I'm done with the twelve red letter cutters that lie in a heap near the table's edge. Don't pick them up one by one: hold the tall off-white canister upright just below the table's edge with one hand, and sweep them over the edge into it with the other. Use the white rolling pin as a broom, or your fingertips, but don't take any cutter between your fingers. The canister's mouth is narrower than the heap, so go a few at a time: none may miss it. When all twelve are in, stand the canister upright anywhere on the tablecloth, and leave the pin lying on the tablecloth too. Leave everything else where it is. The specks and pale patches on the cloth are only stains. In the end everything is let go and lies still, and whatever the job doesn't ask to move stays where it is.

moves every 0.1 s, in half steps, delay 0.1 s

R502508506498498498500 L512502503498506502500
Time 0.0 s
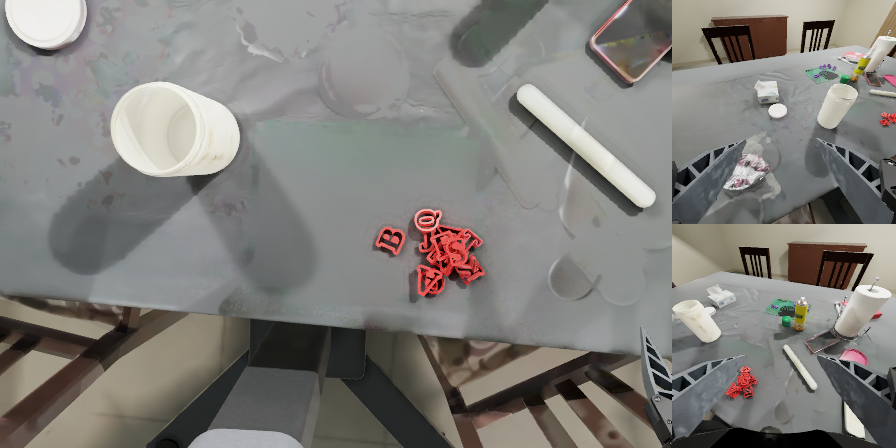C596 R569623221473558577594501533082e557594101 L370624229533561572591500458082e370580109

R505518512494494496500 L525502508496512506500
R508536524487488493500 L557506518493530515493
R510548533485484489500 L582510526491544519493
R511560543481478487492 L607512533488556523488
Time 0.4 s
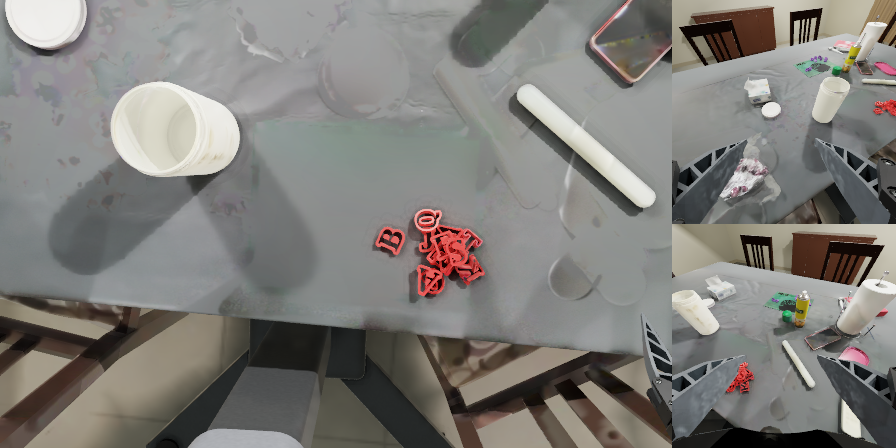C596 R570627224471563572593499538082e562592106 L377625231538566565584505445078e365578115

R515570547477476486492 L617512538486562527492
R516578553475472484491 L625510541486566529488
R514580557475472482495 L625512539486566529492
R514582557473472482493 L625512539488566527488
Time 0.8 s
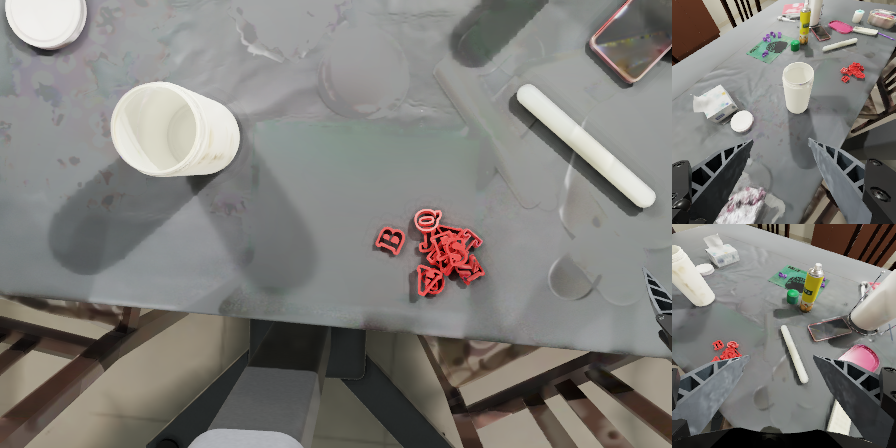C596 R575641234469577556585496552072e577586122 L399628238546580538551511415064e351576140

R514582557473470484495 L627510541488566527492
R514580555475472484493 L625510541486564527489
R512578551477476484495 L625508541488562525492
R505574544481480487495 L605506533491550519492
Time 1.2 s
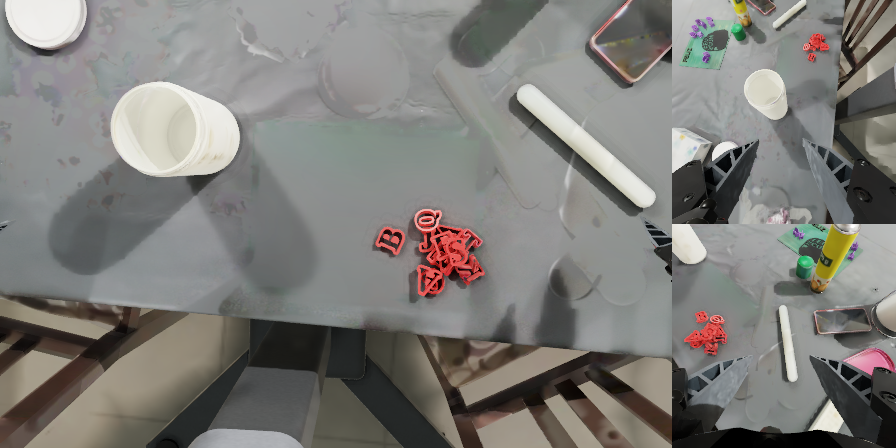C596 R579657244470588536573497568063e586582147 L423631246538592509506508400050e349580180

R503572540483482489500 L584510524491540515495
R498566530487486491500 L563524518493528513495
R494560524492490495500 L555534512495522510500e549476567
R491548513494496498500 L532540504496512504500e526476534
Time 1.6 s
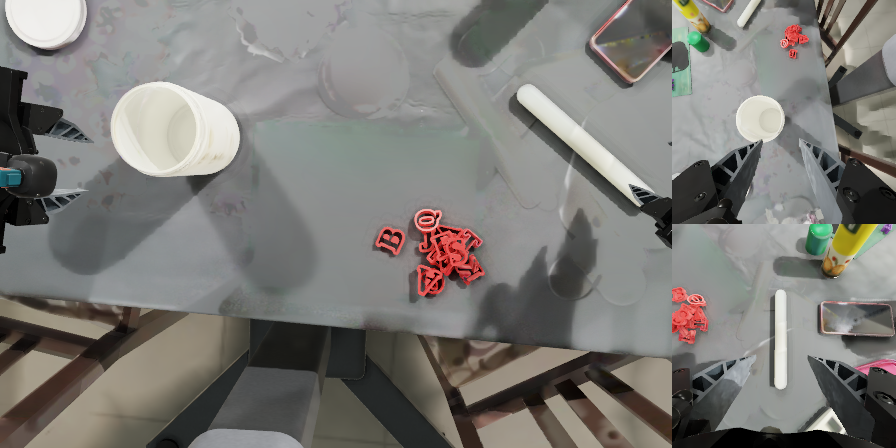C596 R579670252473593525566499576059e587581165 L439635251529596495479501402042e361581205

R492536507 L514538503
R494520500 L504524498
R498508498 L502510496
hold
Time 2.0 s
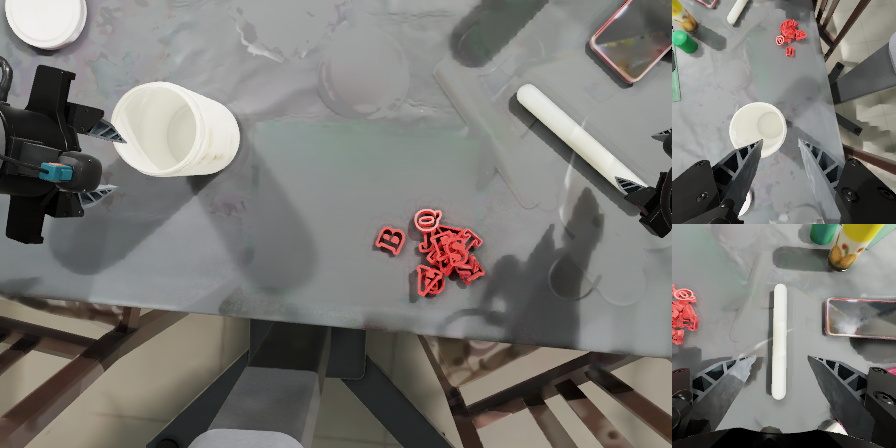C596 R578676254474594522565500576059e586581170 L442640251527596494476501403042e364579209

hold
R494514500 L500514496
R490526503 L500524494
R480552505 L503548490
R473572510 L507568489
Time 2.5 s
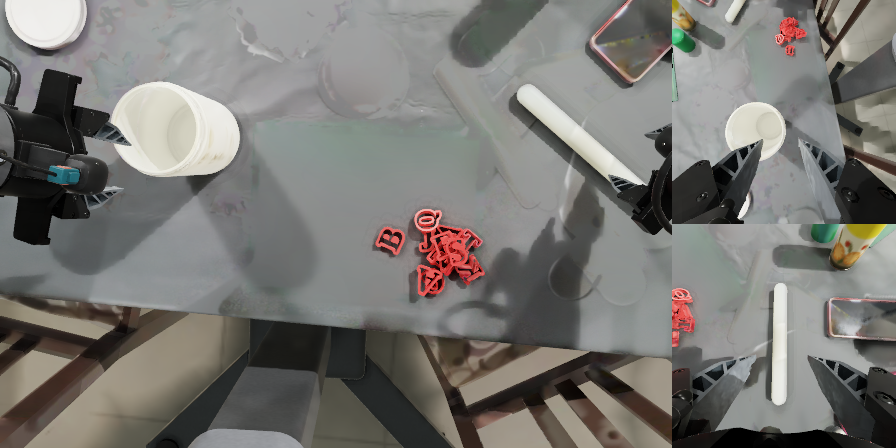C596 R577679255474594523565500576059e585582173 L442644251527596494476501403042e364580209

R472576506 L509568485e507512508
R478570508 L513558489e509508511
R486552505498498498487 L510540493498502502488
R490536503498498498487 L508530495498502502488
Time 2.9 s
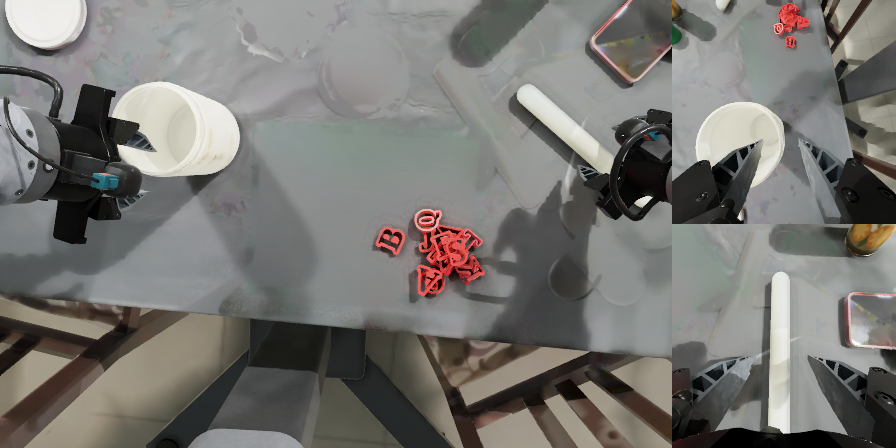C596 R573692257474594523565500576057e583586180 L444656249527596494476500403039e365583210

R494518500498500500460 L504516498500500500463
R498508498500500500460 L500506498500500500469
R500502498500500500467 L498502500500500500484
R502502498500500500475 L500500500500500500495
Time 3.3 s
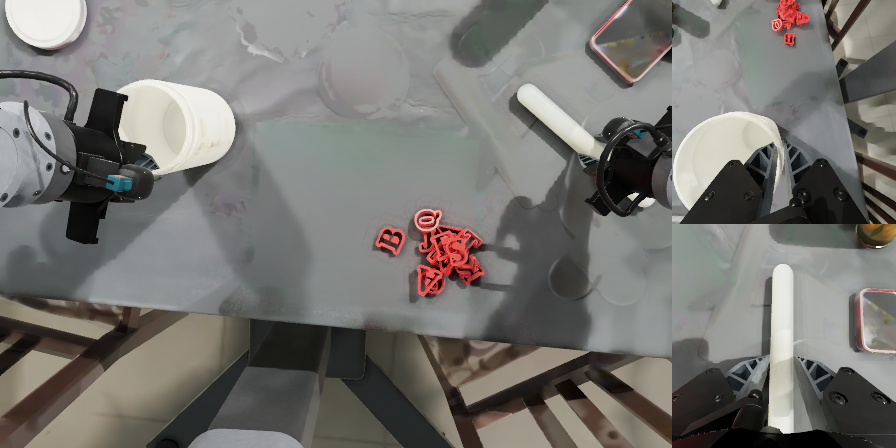C596 R571696258474594522565500576026e582587183 L445658249527596494476500403005e365584210

R502502498500500500475 L500500500500500500495
R500502498500500500475 L498500500500500500495
R500484498 L498486500
R502466498 L500472500
R500454504 L502462502
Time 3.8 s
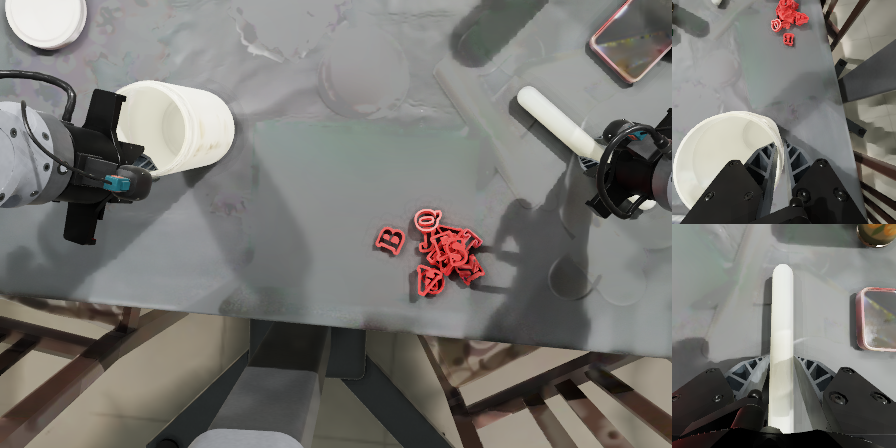C596 R572694256474594522565500576026e583586182 L445657248527596493476500403005e365583210

R501450508 L502460504
R499468508 L500476504
R501484508 L500490504
R498494504
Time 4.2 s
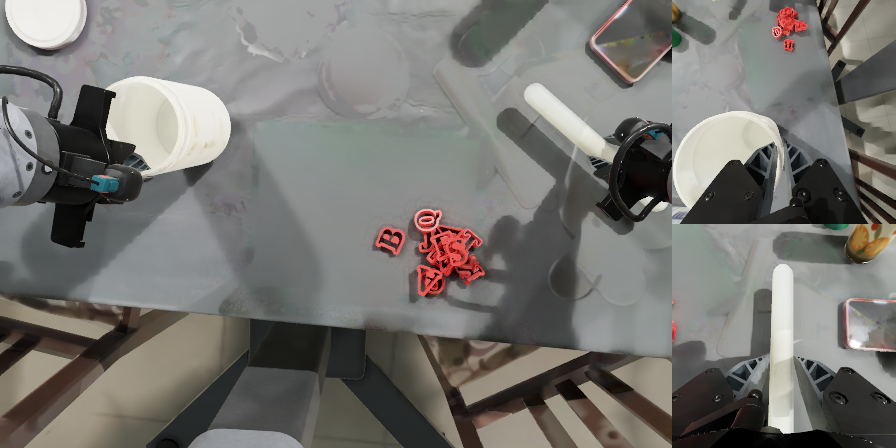C596 R572688257474594522565500576026e584584178 L445652249527596493476500403005e365581210

R498496504
R498496504
R500496504
R500496504
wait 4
R498500496500494500490 L511500487500504500495
R495498492500490500490 L522498476500508500495
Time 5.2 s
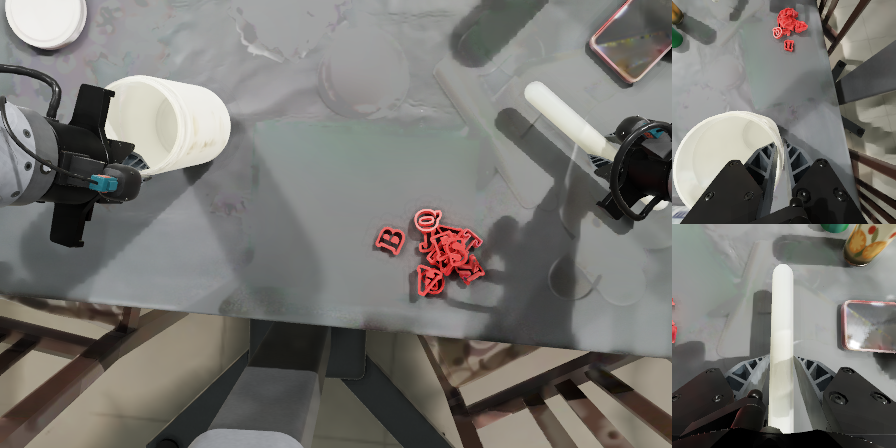C596 R572687257474594522564500577026e584584178 L445652249527596493476500403005e365581210

R493498484498484498490 L550498446498518500495
R491498479498478498490 L571498425498526500495
R488498475500472500490 L590498404498534500495
R488498471500468500490 L595500397496538500495
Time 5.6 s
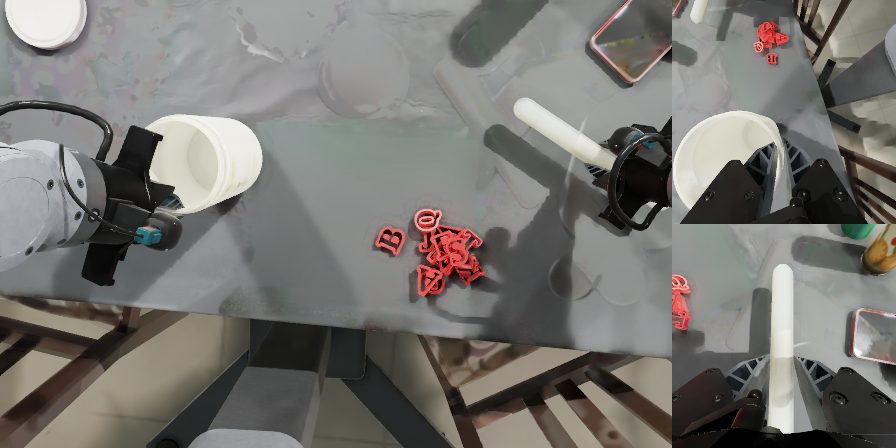C596 R570686254472594518553500585026e584584178 L456651237525596489463499407005e370582215

R488498467498468500490 L597500391496538500495
R486496469498466500490 L597500393496538500495e590492558
R488496469500466500490 L599498391496538500495e604490557
R486498469500468500490 L593500395498538502495
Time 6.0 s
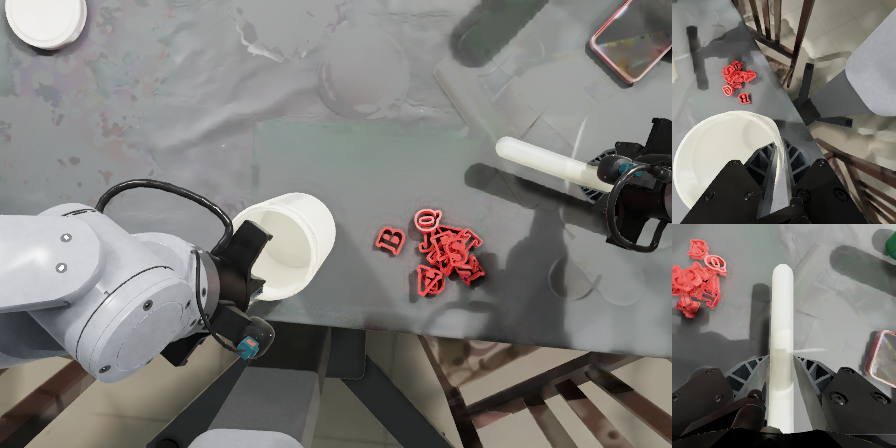C596 R567686248468594510530500596026e585583177 L475650216521596480441496420005e386582225

R488504471500474498490 L595500391498538500495
R490508475500478498490 L597500393498538498495
R492518474498484500490 L597498391496538498495e647490516
R494528474498490500490 L597498393496536500495e652480501
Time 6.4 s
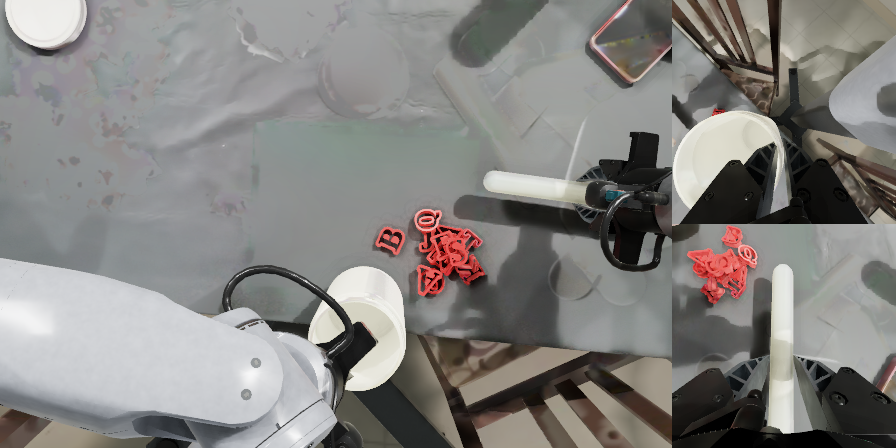C596 R565686243468595505511499599026e585583176 L494650194515595473422495438005e411582233

R496538474498494500490 L586508408500534502495
R496540476 L576514417500530500495
R497534484 L552540438500522500495
R499526490 L535562455498516502495
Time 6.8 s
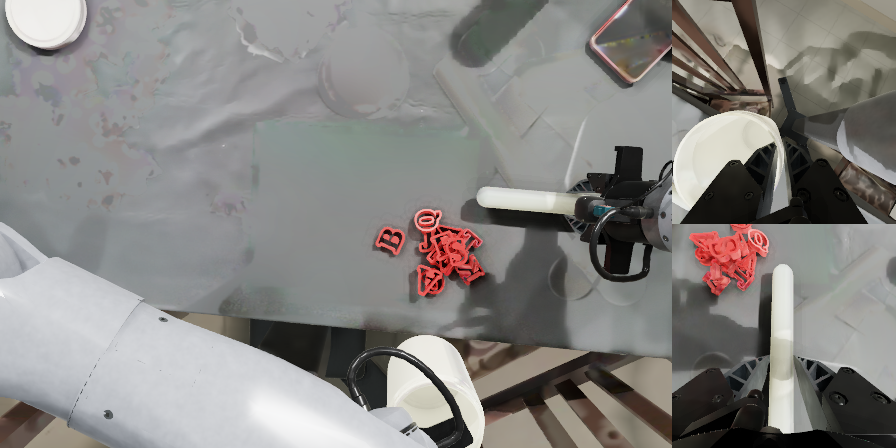C596 R565692239467594503508499600026e585584176 L511652176509595469410495457005e437581231

R500514494 L514594477498510502495e541530483
R500508494 L503616490500508500495e525542486
R500504496 L492630499502506504495
R500504498 L494630494
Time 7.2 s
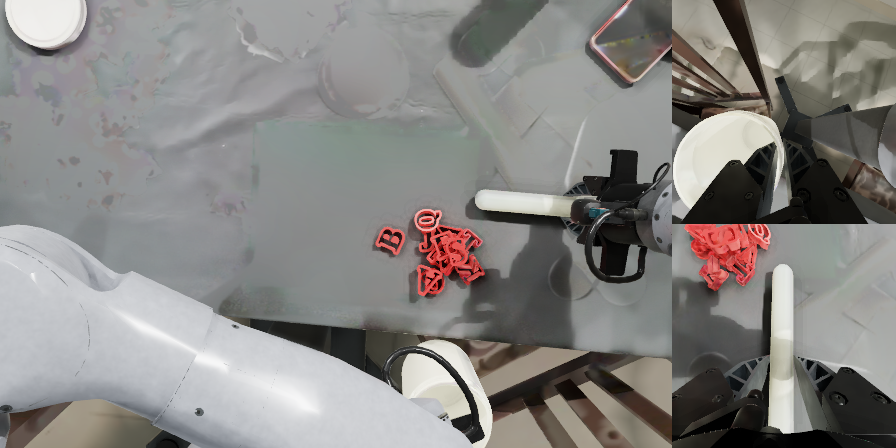C596 R565695238467594503508499600026e584584177 L515671173507595469407495464005e445588227

R500504498 L495630492500504502495
R498502496 L496630494500506500495
R500502498 L496622494e508580467
L494616494500504502495e505582462
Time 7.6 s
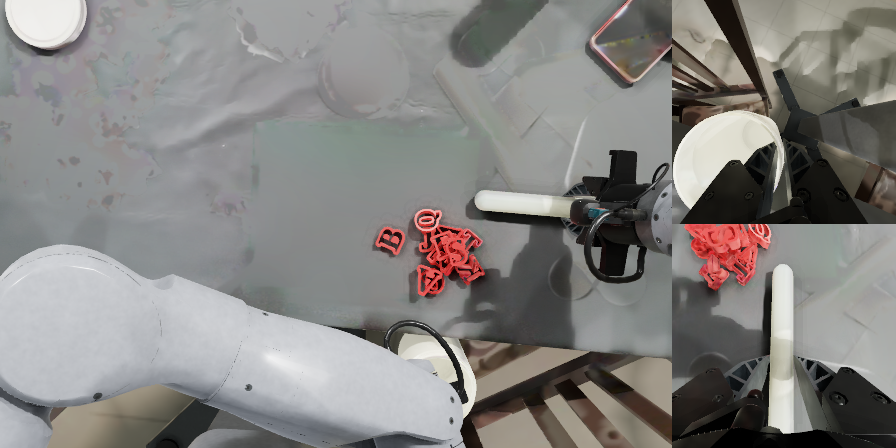C596 R565695238467595503508500600026e584585177 L515696173506595470406495467005e448601223

L493584488
L495554490
L502524494
L500510496e497514492
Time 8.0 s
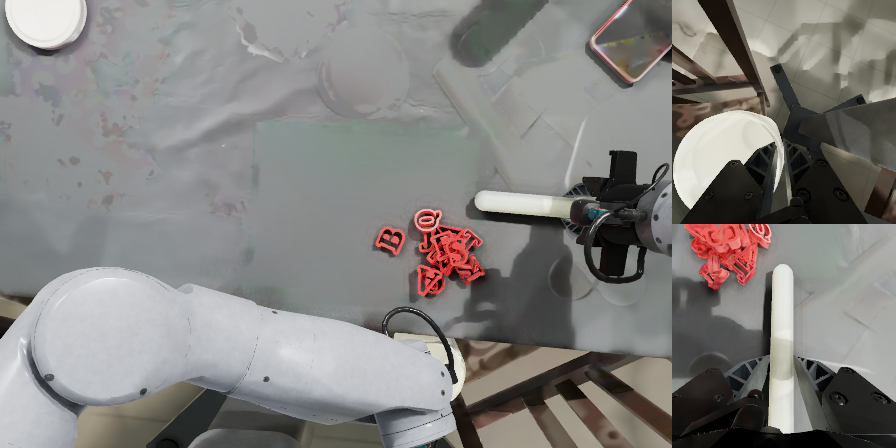C596 R565695238467595503508500600026e584585177 L514711172505595469405494468005e449611218

Le496510496
hold
hold
hold
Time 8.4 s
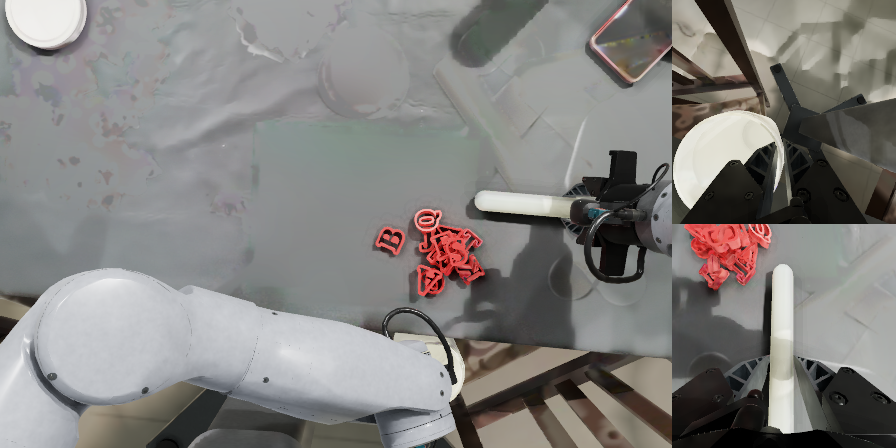C596 R565695238467595503508500600026e584585177 L514712172505595469405494469005e449612217

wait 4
R494498494 L499500510
R489498489 L495500520
R487498487 L496500528
R487498487 L498500528
R486498471 L499498516e486514499
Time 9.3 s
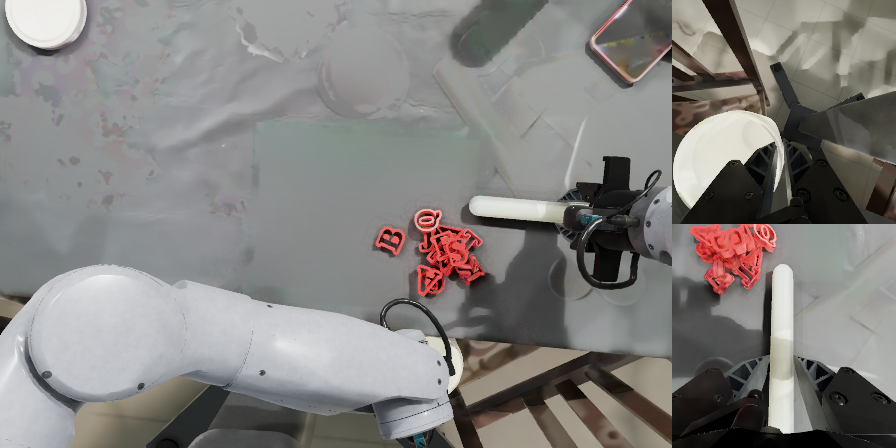C596 R563695236467594502508500600026e585584175 L513712175504595469405494469005e447612218

R487500455 L501500508e484520495
R492500438 L504500506
R493498432 L502500506
R495498430 L501500508
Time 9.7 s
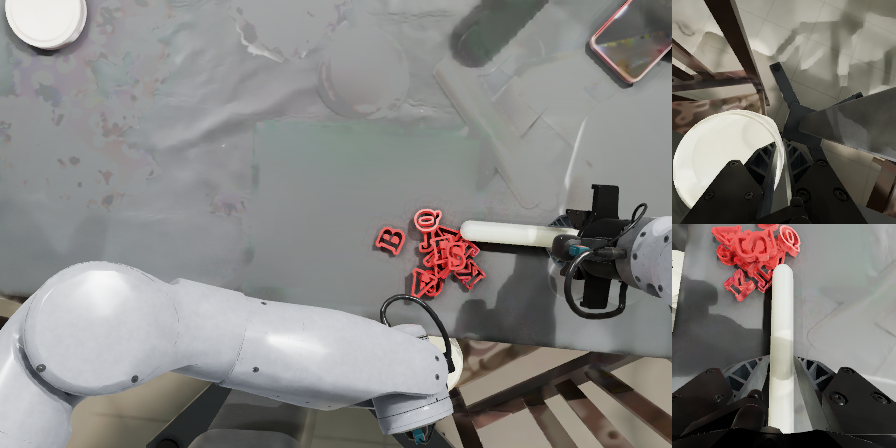C596 R560695227468595502507500600026e586583168 L513712176504595468405494469005e446614218

R495498430 L501500508
R498498442 L500500506e490516495
R499500452 L502500506e490518495
R498500476 L504500504
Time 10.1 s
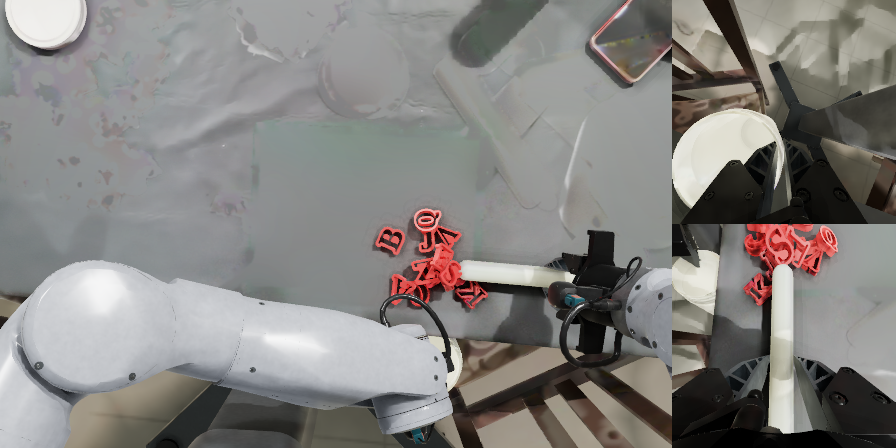C596 R559695215467595503507500600026e587582157 L513712176504595469405494469005e445615217

R499500490 L502500504
L500500504
L500502504
L500502504
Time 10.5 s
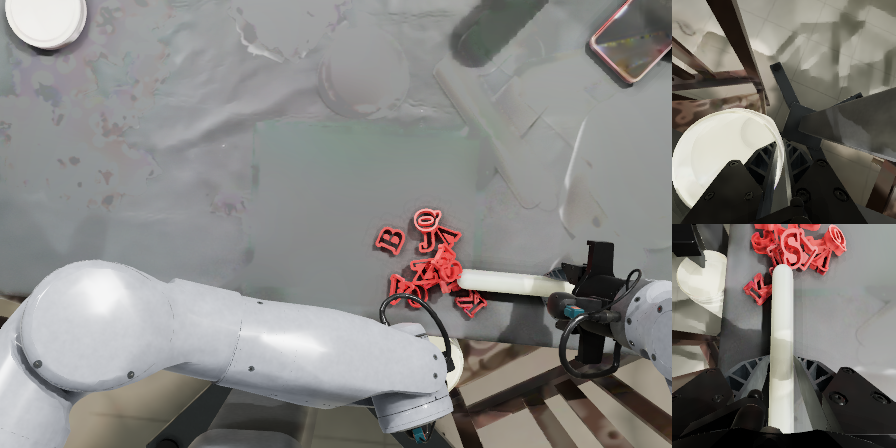C596 R559695212467594502508500600026e587582155 L513712176504595468405494469005e444616217

L500502504
L500500504
L500500504
L500502504
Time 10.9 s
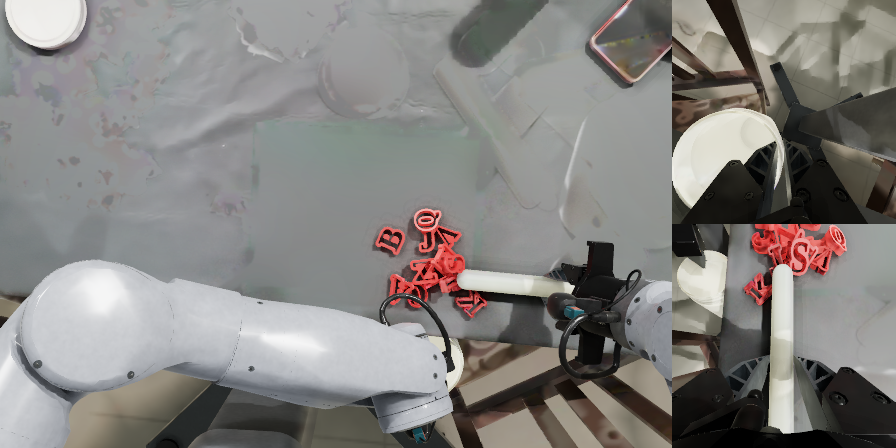C596 R559695212467594502508500600026e587582154 L513712176504595468405494469005e444616217

L500502504
hold
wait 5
L506500498502504500496
L514500493
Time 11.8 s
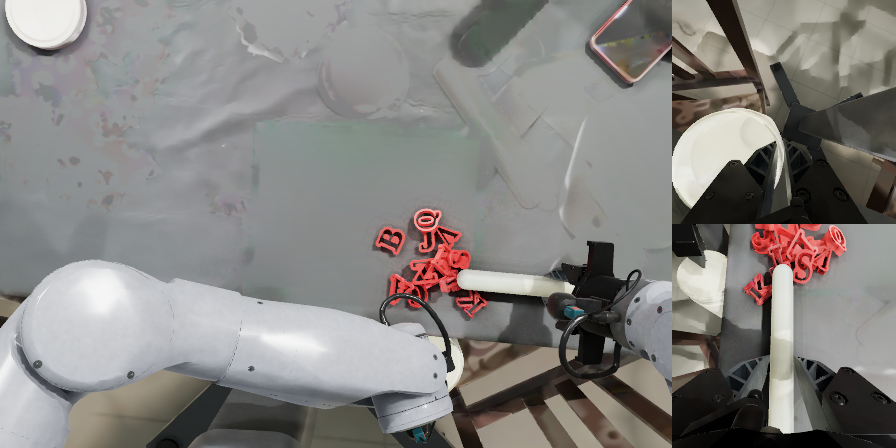C596 R559695212467595502508500600026e587582154 L513712176504595468405494469005e445616217

L524500492
L527502490
L524502496e511520479
L516500503e503522482
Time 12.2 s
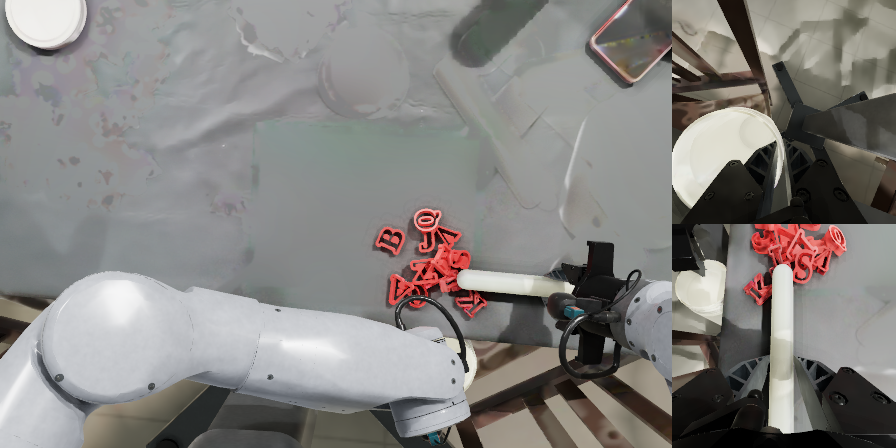C596 R559695212467595503508500600026e587582154 L518712176504595470405495470005e448616215

R495500486 L508500499
R490500475 L502500500
R485500459
R484500449
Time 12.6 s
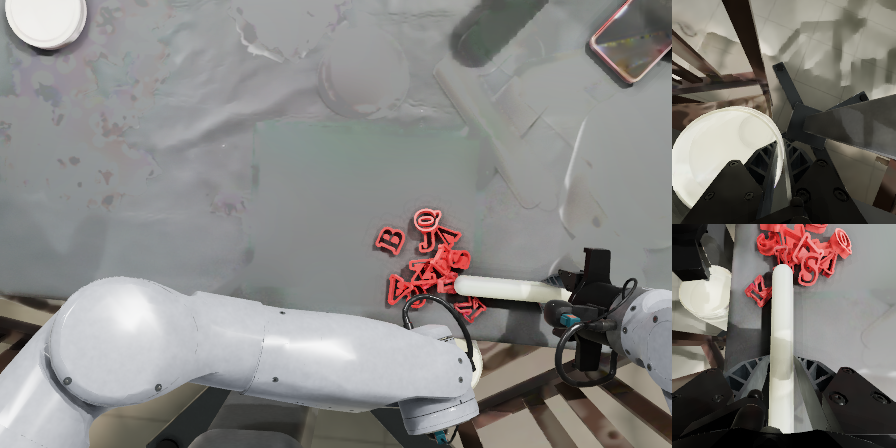C596 R558695210468595503507499600026e587581152 L519712176504595469405494470005e449618213

R485502451498504500490 Le491520491
R487502459 Le489522489
R492502476
R497502488
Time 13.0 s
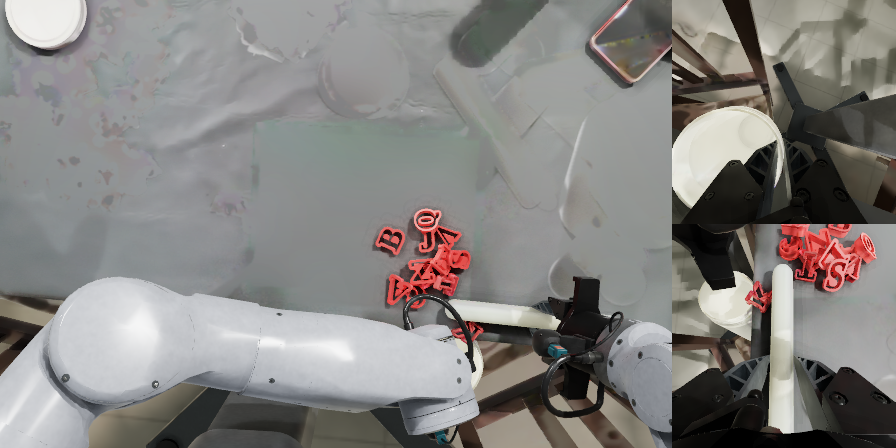C596 R555695202468595503509500600026e586580145 L519712176504595469405495470005e448620212

hold
hold
hold
hold
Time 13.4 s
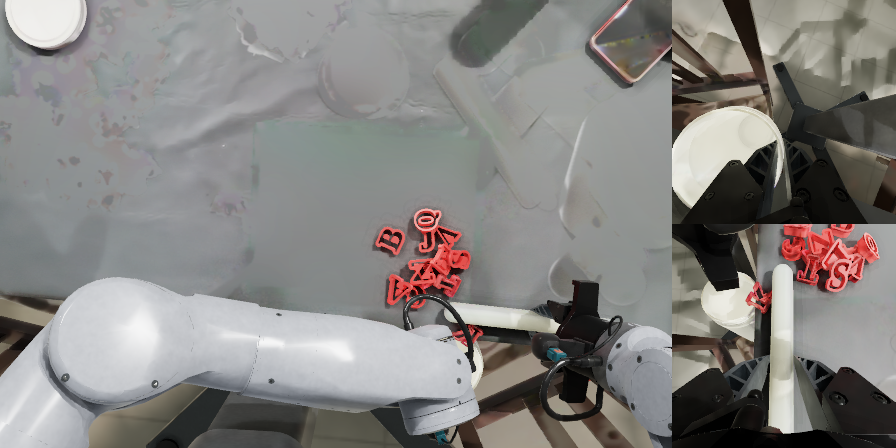C596 R555695201468595503509500600026e586580144 L519712176504595469405494470005e448621212

hold
hold
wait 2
L508500499
L516500499
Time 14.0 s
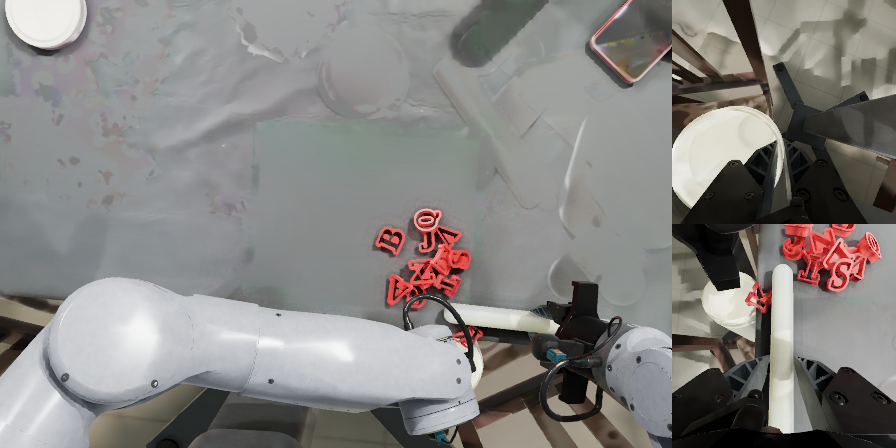C596 R555695201468595503509500600026e586580144 L519712176504595469405494470005e448621212

R490500471 L514500499
R478500441 L508498497
R483500453 L504498498
R495498482 L504498498e498510494
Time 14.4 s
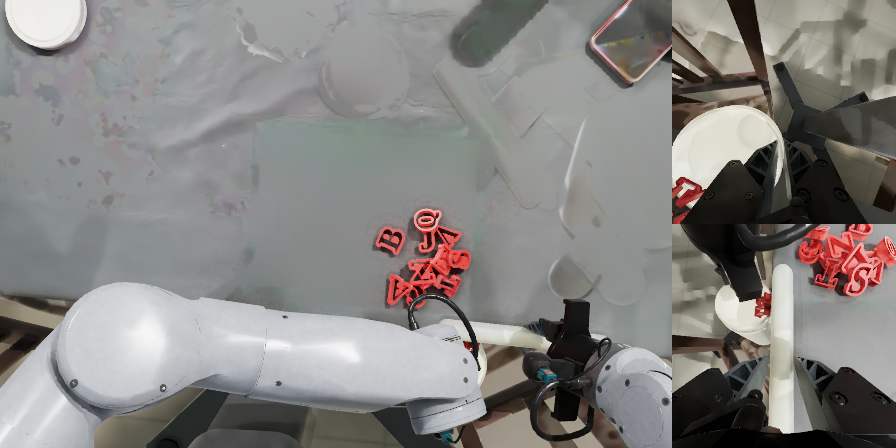C596 R553695194468595503508500600026e585579140 L521712176503595469405494470005e449621211

R516498503 L504498498e495512492
R529498508 L506498498
R551498517
R562496524
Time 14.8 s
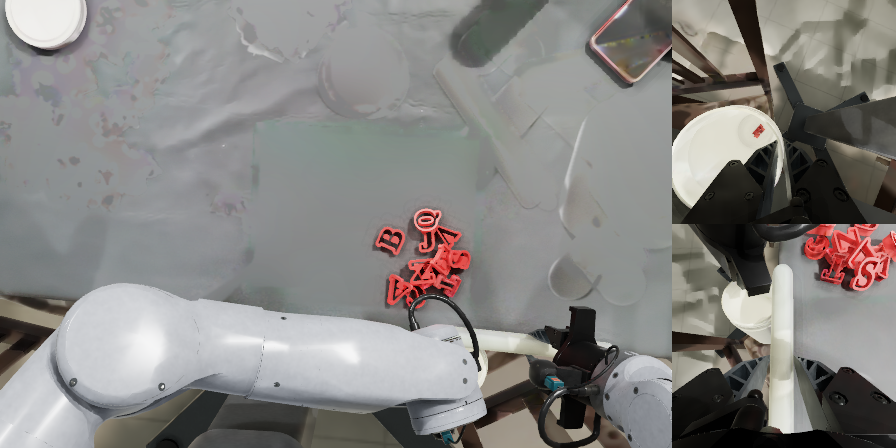C596 R556695193467595502508501600026e585579139 L521712176504595469405494470005e449622210

R547498547
R527498566
R512498585 Le493516490
R510498594 Le491518489
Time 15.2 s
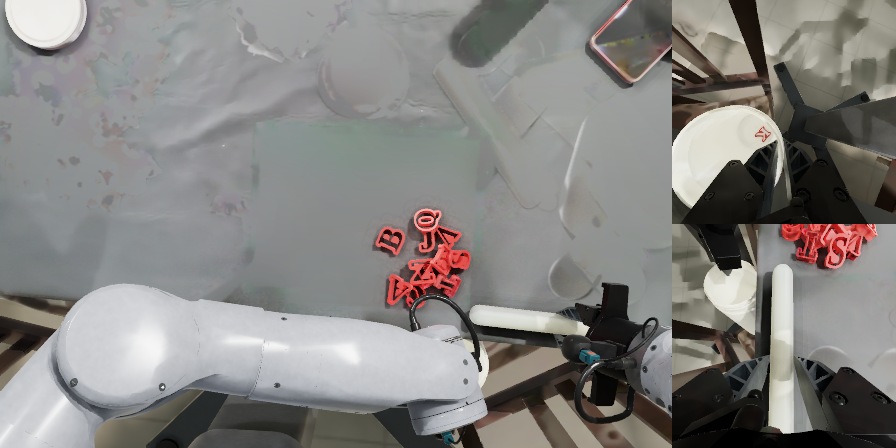C596 R564695202467595502510501600026e586580145 L521712176504595470405494470005e448623210

R507498598
R507498598
R507498596
R507498596
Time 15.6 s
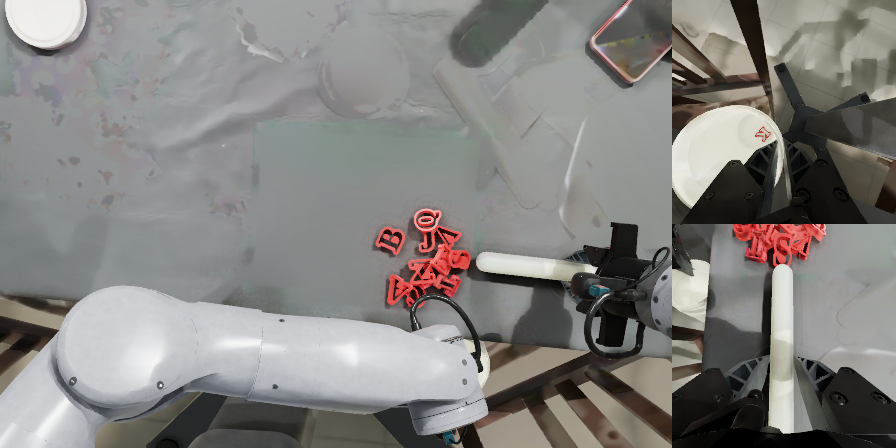C596 R566695220468595502510501600026e587582160 L522712176504595469405494470005e448624209

R497498574
R488498555
R470498526 Le493514490
R457498509 Le493514490
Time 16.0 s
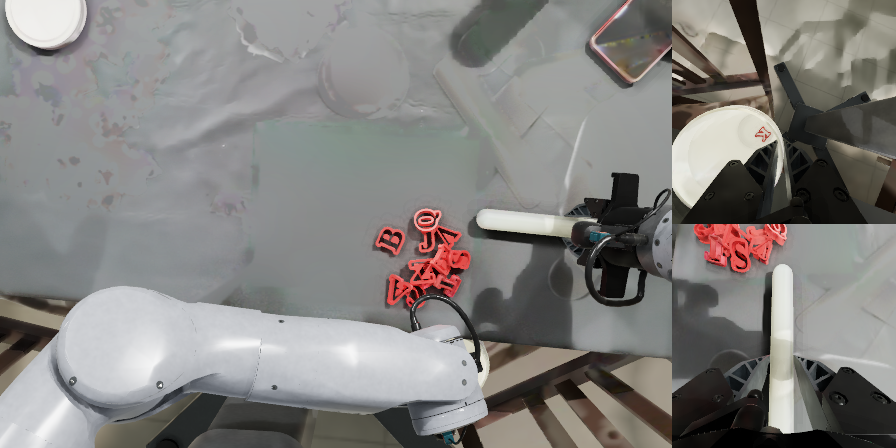C596 R565695232468595503509500600026e586584171 L521712176504595470405494470005e448625208

R461500483
R476500466
R490500447
R494500438
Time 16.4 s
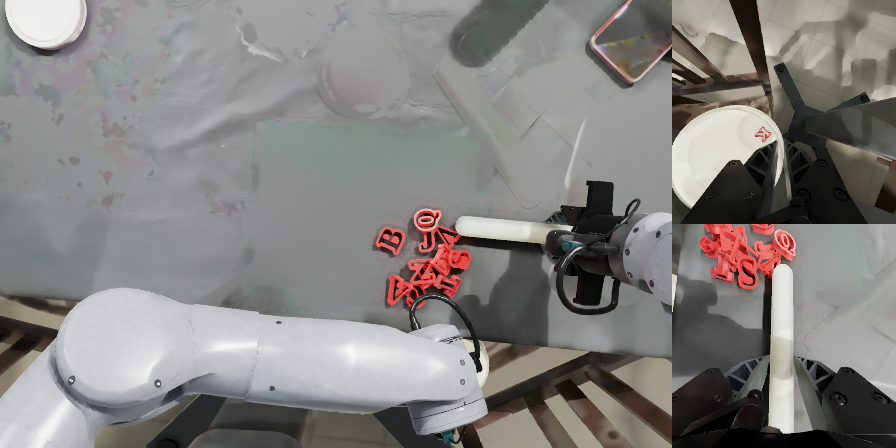C596 R558695228468595503508500600026e586583168 L521712176504595469405494470005e447626208

R495498434
R495498434
R496498446
R497500458
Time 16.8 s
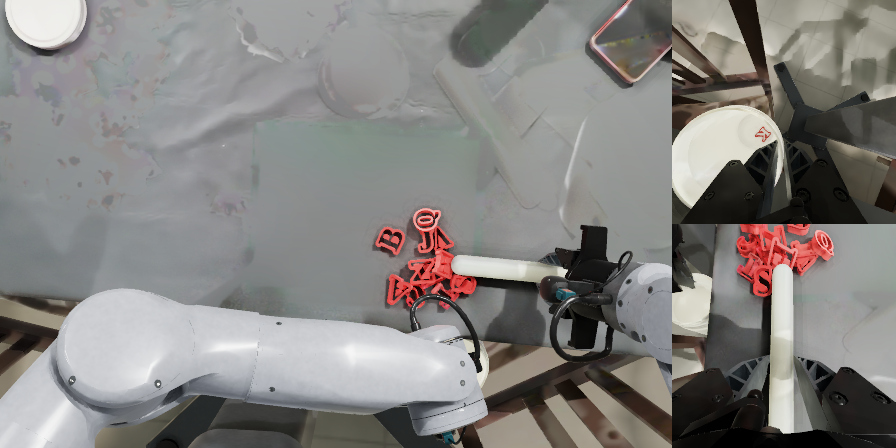C596 R557695216468595503508500600026e587582158 L521712176504595469405494470005e447626207

R498500478 Le496508494
R499500492 Le496508494
hold
hold
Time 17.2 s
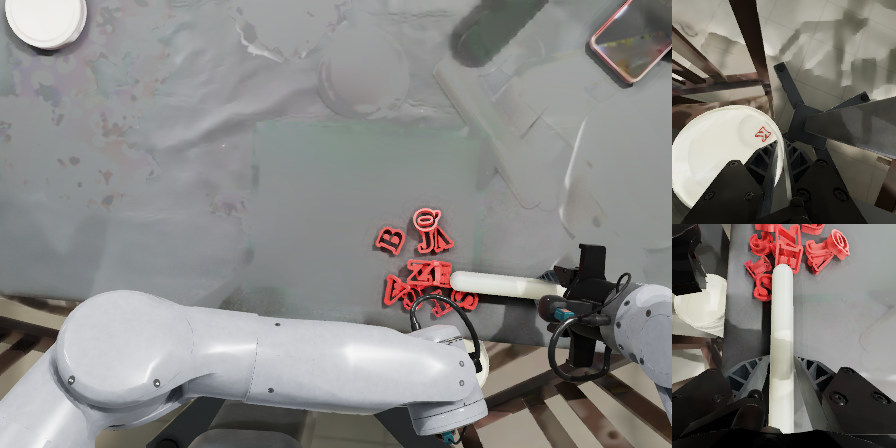C596 R557695211468595503509500600026e587582154 L521712176504595469405494470005e446627207

hold
R504498506 L494500500
R511498509 L488500501
R513496513 L486500501
R513496517 L488500501
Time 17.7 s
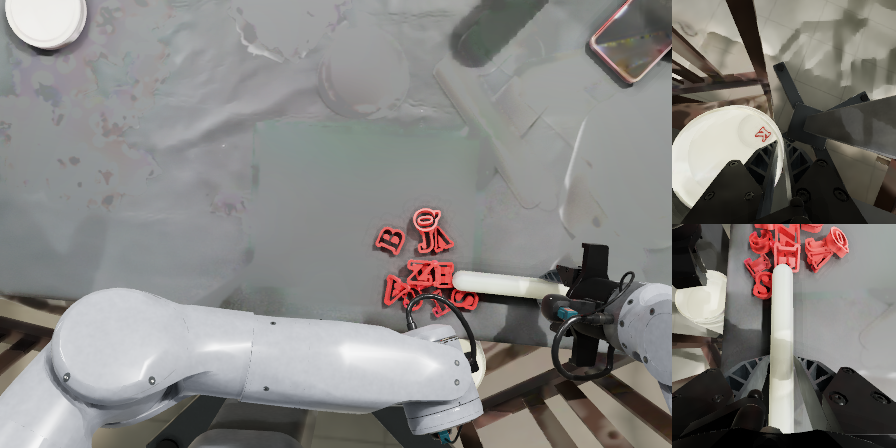C596 R558695212468595502509501600026e587582154 L520712176504595469405494470005e445627207

R505498492 L494498500
R500500464
R496500446
R496502444
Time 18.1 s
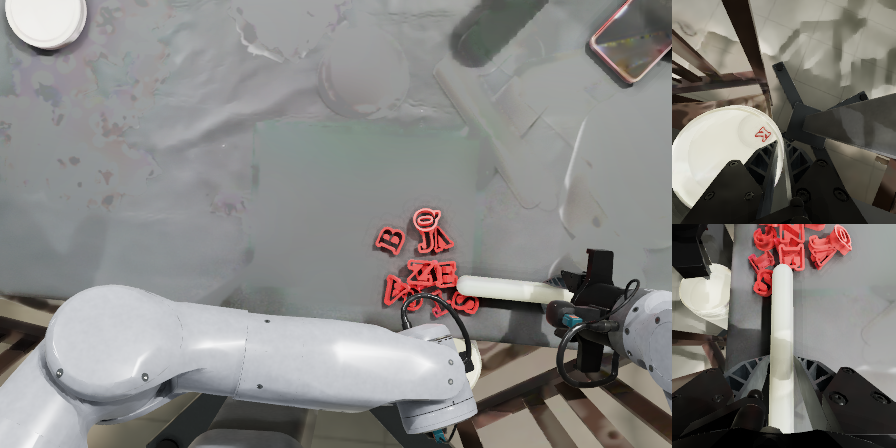C596 R559695209468595503508500600026e587581151 L519712176504595469405494470005e444627208

R497500454
R497500462
R499500480
R497500490
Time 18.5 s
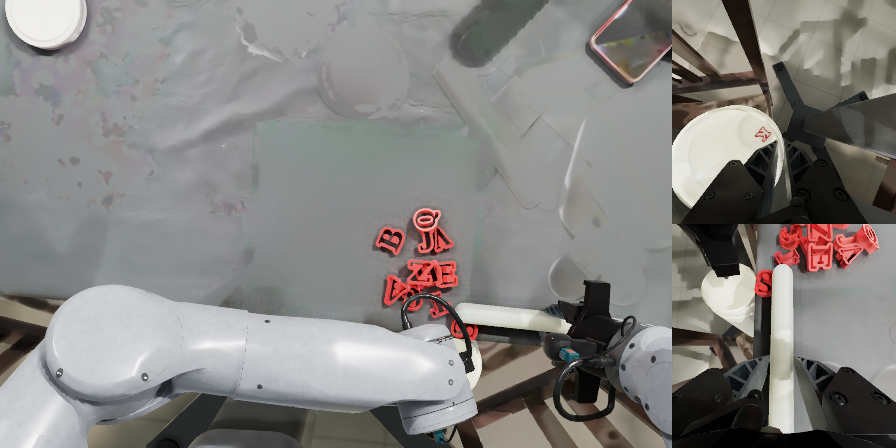C596 R559695201468595503509500600026e586580144 L519712176504595469405494470005e444627208

hold
hold
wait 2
L506502500
L512502499
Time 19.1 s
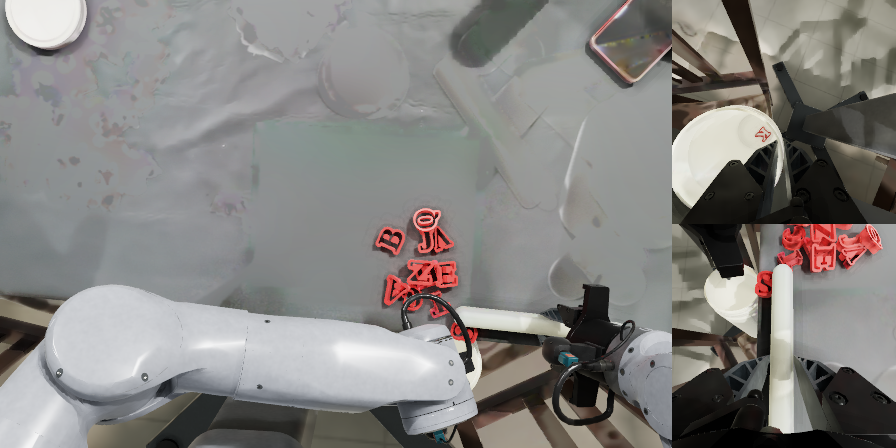C596 R558695200468595503509500600026e585580143 L519712176504595469405494470005e444627208

R498500472 L510500499
R496500442 L504498500
R497500454
R499500482
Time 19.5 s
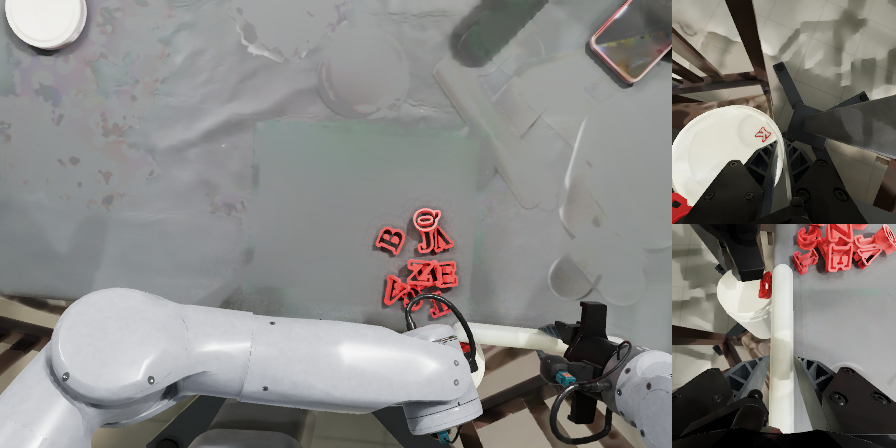C596 R558695194468595503508500600026e585579139 L520712176504595469405494470005e445627207

R509498511
R517496521
R517496549
R513498569
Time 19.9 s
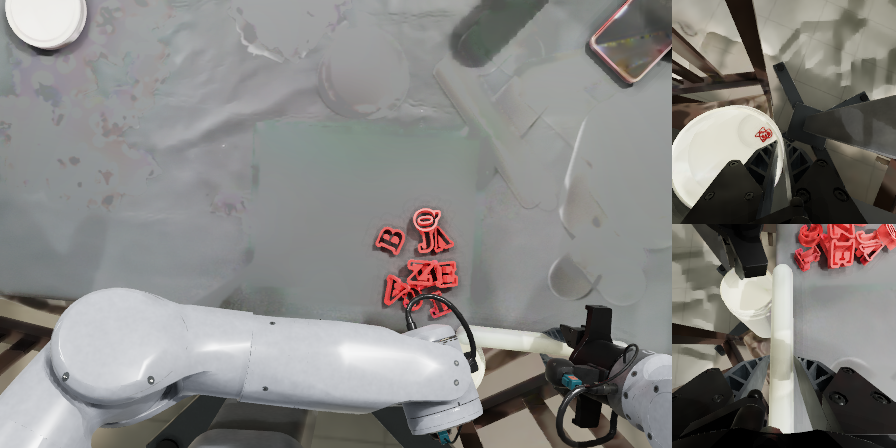C596 R560695195468595502509501600026e585579140 L520712176504595469405494470005e445627207

R510498590
R509498596
R507498600
R507498598
